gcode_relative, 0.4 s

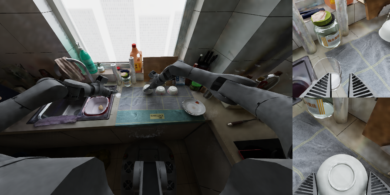R 670 10 57, 39 42 -82, 73 -69 -1, 97. L 556 293 139, 67 -24 -70, -44 -89 -12, 33. Base. Head 0 50. Camera 50 25 650, 64 0 -77, 1 -100 0

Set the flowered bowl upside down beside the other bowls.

T1 G91 G1 X2.0 Y-2.7 Z-0.2 A-0.5 B-0.3 C0.0 S56.9
T2 G91 G1 X-0.5 Y-0.9 Z-5.2 A0.2 B0.3 C-0.2 S34.3
